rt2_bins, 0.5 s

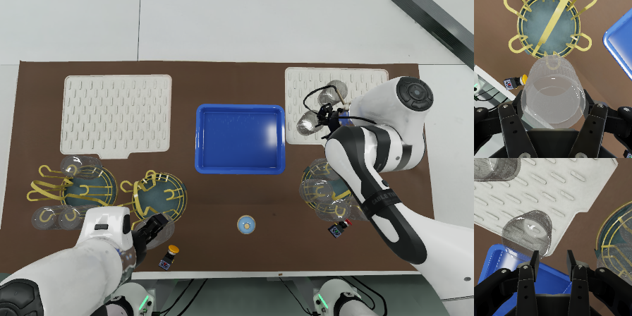R 618 -291 138, 5 8 -100, -90 -44 -8, 40. L 330 198 284, 3 -3 -100, 71 -70 4, 69. Camera 449 -1 856, 12 -2 -99, -1 -100 2

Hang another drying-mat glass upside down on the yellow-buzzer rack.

0 128 128 128 128 128 128 138 129 128 128 128 129 128 173
